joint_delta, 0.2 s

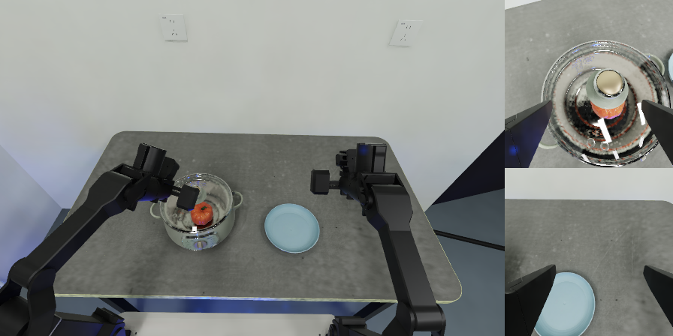R joints 1 72 81 -48 -1 0, 357 -296 306, 76 2 -64, 2 -100 -1, 86. L joints -22 81 80 -50 -1 -1, 350 163 242, 59 -22 -78, -35 -94 0, 86. Camera -100 -50 848, 67 -1 -74, 1 -100 2

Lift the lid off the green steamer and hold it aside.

L485513507501506505500
